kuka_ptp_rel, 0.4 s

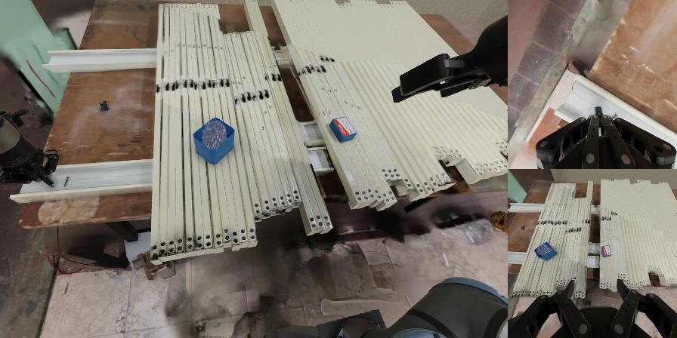R joints -72 -54 -111 -78 81 15, 375 -367 418, 46 -1 -89, 1 -100 2, 87. L joints -67 -111 -112 -47 90 -5, 548 398 32, 0 0 -100, 47 -88 0, 3. Camera 131 -21 657, 50 -19 -84, -20 -97 10

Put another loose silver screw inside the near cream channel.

L: PTP_REL {A1 0.02, A2 -0.02, A3 -0.09, A4 0.03, A5 0.02, A6 0.04}
L: GRIP(2.1)
